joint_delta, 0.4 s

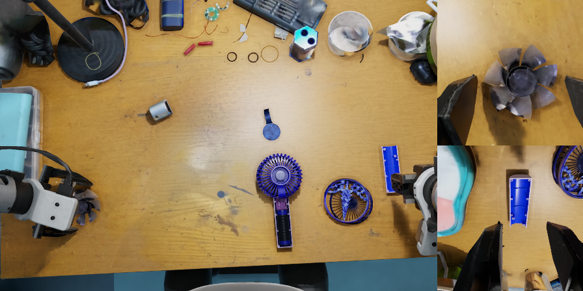R joints 0 -86 -12 -18 -35 -72 57, 181 -258 77, 19 0 -98, -3 100 -1, 37. L joints -71 96 -111 26 -31 -56 -57, 158 276 19, -15 -48 -86, -95 31 -1, 75. Camera 165 -4 714, 12 5 -99, -4 -100 -6

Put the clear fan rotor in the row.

R509487488502519503503501 L507493499510505494510501
